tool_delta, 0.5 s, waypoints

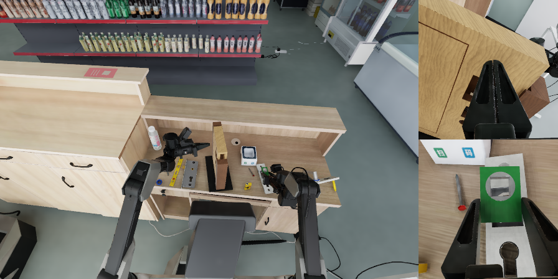R 322 949 559, -19 48 85, 98 15 13, 35. L -12 705 574, 95 2 30, 28 -40 -87, 0. Camera 1013, 0 76 65, 100 0 0

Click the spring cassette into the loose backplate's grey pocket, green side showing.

R493507505499501500465 L500500499500500499500
